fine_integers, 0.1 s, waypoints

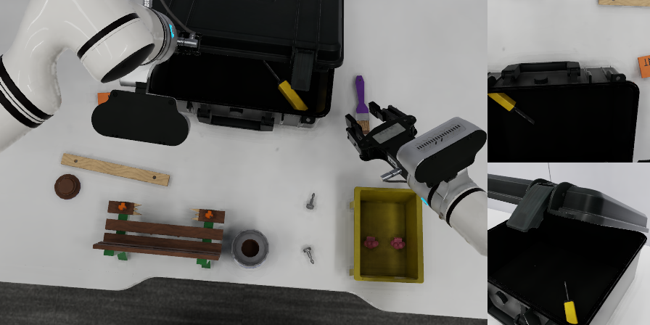R 442 -144 124, 66 49 -57, 57 -82 -5, 36. L 483 129 235, 39 -1 -92, 3 100 0, 32. Camera 156 3 975, 23 2 -97, 10 -99 0
44183,-14351,12364,-24267,-7290,-12471,3570,48269,12908,23477,413,27377,-102,3238

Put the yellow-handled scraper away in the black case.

40147,-23633,9722,-26467,-6213,-11580,3564,48235,12922,23430,426,27351,-127,0
